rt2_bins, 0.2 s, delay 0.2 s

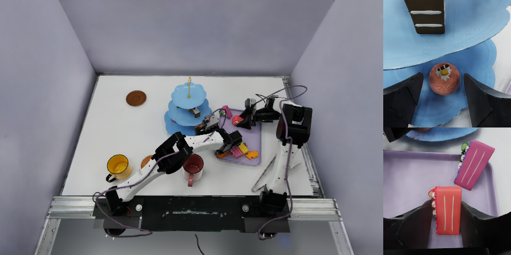R 427 -239 21, 12 92 -36, 99 -12 1, 40. L 384 -42 40, 86 49 -14, 50 -87 2, 68. Camera -165 19 933, 52 -1 -86, 0 -100 2

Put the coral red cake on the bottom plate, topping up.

0 128 122 155 130 122 127 255 120 125 130 130 129 125 69
